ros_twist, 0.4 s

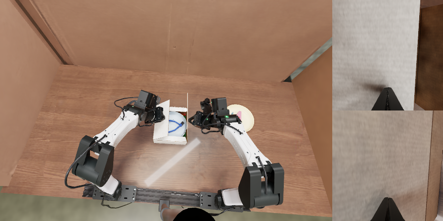R 351 -83 160, 27 63 -73, 3 -77 -64, 0. L 365 52 138, 26 -59 -77, 1 -79 61, 0. Camera 17 28 932, 44 2 -90, 8 -100 2

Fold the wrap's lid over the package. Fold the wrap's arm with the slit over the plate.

right_twist: {linear: {x: 0.000, y: -0.001, z: 0.000}, angular: {x: 0.00, y: 0.00, z: 0.01}}
right_gripper: {position: 0.000}
left_twist: {linear: {x: 0.002, y: -0.035, z: -0.066}, angular: {x: 0.12, y: 0.00, z: 0.01}}
left_gripper: {position: 0.000}
